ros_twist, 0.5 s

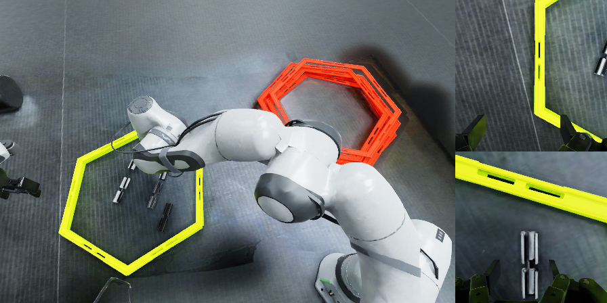R 595 134 37, -1 5 -100, -52 -85 -4, 63. L 545 532 206, 0 0 -100, -30 -95 0, 88. Camera 122 43 925, 43 -16 -89, -35 -94 0

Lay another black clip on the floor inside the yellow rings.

right_twist: {linear: {x: -0.021, y: -0.136, z: 0.031}, angular: {x: 0.01, y: -0.01, z: 0.31}}
right_gripper: {position: 0.088}
left_twist: {linear: {x: 0.000, y: 0.000, z: 0.000}, angular: {x: 0.00, y: 0.00, z: 0.00}}
left_gripper: {position: 0.088}
